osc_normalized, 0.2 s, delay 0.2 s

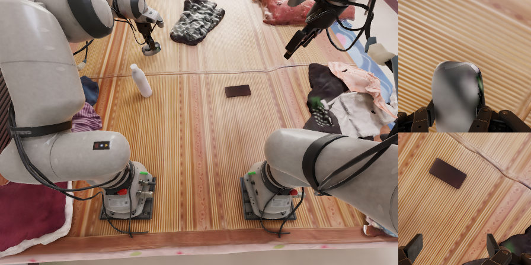R 399 -349 329, 11 2 -99, 60 -80 5, 89. L 755 288 76, 3 1 -100, -86 -51 -3, 54. Camera -96 -6 712, 41 0 -91, 0 -100 0

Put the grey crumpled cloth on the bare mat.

[0.000, 0.000, 0.000, 0.000, 0.000, 0.000, -1.00, -0.213, -0.199, -0.020, 0.002, 0.005, 0.002, 0.67]
